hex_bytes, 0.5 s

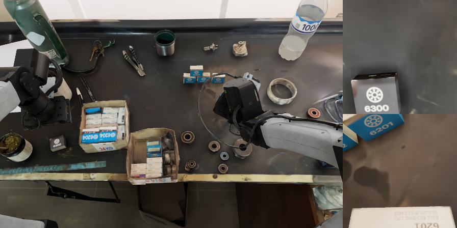R 151 650 408, -8 67 74, 89 39 -25, 36. L -344 599 321, -16 97 18, 97 11 23, 67. Camera 708, -3 87 49, 100 3 0

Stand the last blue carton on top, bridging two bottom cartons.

82F6B88D6830A9B471AD86D472591B76764F748520
